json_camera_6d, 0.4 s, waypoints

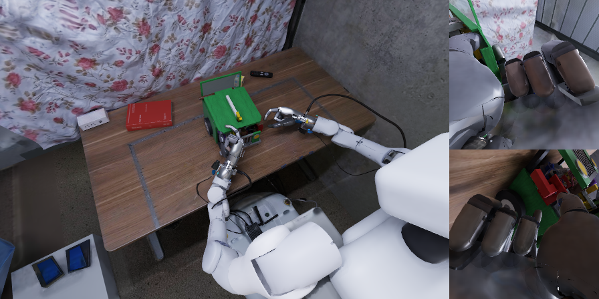R 213 -131 1087, -82 52 26, 36 81 -47, 33, tips -64 -141 232, -64 -184 231, -25 -142 141, -5 -144 132, 11 -151 128. L -3 -92 963, -55 -82 12, 70 -54 -47, 18, tips -68 150 214, -69 180 218, -35 149 126, -22 154 116, -3 163 109. Camera 963, 0 -51 -86
{"right": {"position": [0.213, -0.131, 1.087], "rotation": [0.455, 0.290, 0.842, 0.358, 0.806, -0.471], "gripper": 0.033, "thumb": [-0.064, -0.141, 0.232], "index": [-0.064, -0.184, 0.231], "middle": [-0.025, -0.142, 0.141], "ring": [-0.005, -0.144, 0.132], "little": [0.011, -0.151, 0.128]}, "left": {"position": [-0.003, -0.092, 0.963], "rotation": [-0.451, 0.173, -0.876, 0.700, -0.541, -0.467], "gripper": 0.018, "thumb": [-0.068, 0.150, 0.214], "index": [-0.069, 0.180, 0.218], "middle": [-0.035, 0.149, 0.126], "ring": [-0.022, 0.154, 0.116], "little": [-0.003, 0.163, 0.109]}}

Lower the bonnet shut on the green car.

{"right": {"position": [0.213, -0.131, 1.087], "rotation": [0.455, 0.290, 0.842, 0.358, 0.806, -0.472], "gripper": 0.032, "thumb": [-0.064, -0.141, 0.232], "index": [-0.064, -0.185, 0.231], "middle": [-0.025, -0.142, 0.141], "ring": [-0.005, -0.144, 0.132], "little": [0.011, -0.151, 0.128]}, "left": {"position": [-0.004, -0.096, 0.961], "rotation": [-0.476, 0.065, -0.877, 0.680, -0.604, -0.414], "gripper": 0.038, "thumb": [-0.072, 0.142, 0.216], "index": [-0.072, 0.188, 0.220], "middle": [-0.035, 0.149, 0.126], "ring": [-0.022, 0.154, 0.116], "little": [-0.003, 0.163, 0.109]}}
